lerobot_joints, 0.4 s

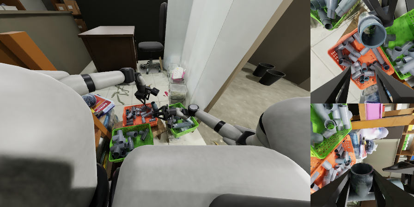R joints -14 34 -36 -96 -67 -55 1, 421 50 220, 3 97 -23, 9 23 97, 38. L joints -58 49 -61 -103 -7 17 -76, 497 124 272, -7 -16 -98, -92 40 0, 44. Torso joints 200. Base. Camera 64 60 700, 69 -1 -72, 0 -100 1
{"right_j1.pos": -13.6, "right_j2.pos": 34.0, "right_j3.pos": -35.9, "right_j4.pos": -96.2, "right_j5.pos": -67.4, "right_j6.pos": -55.0, "right_j7.pos": 1.1, "right_grip.pos": 42, "left_j1.pos": -57.6, "left_j2.pos": 48.9, "left_j3.pos": -60.5, "left_j4.pos": -103.2, "left_j5.pos": -7.5, "left_j6.pos": 16.9, "left_j7.pos": -75.7, "left_grip.pos": 49, "t1.pos": 200.0, "forward.pos": 0.0, "left.pos": 0.0, "turn_left.pos": 0.0}

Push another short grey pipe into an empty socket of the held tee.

{"right_j1.pos": -13.6, "right_j2.pos": 34.1, "right_j3.pos": -35.9, "right_j4.pos": -96.3, "right_j5.pos": -67.5, "right_j6.pos": -54.8, "right_j7.pos": 1.0, "right_grip.pos": 0, "left_j1.pos": -56.7, "left_j2.pos": 47.1, "left_j3.pos": -61.2, "left_j4.pos": -95.7, "left_j5.pos": -19.4, "left_j6.pos": -0.1, "left_j7.pos": -76.4, "left_grip.pos": 49, "t1.pos": 200.0, "forward.pos": 0.0, "left.pos": 0.0, "turn_left.pos": 0.0}
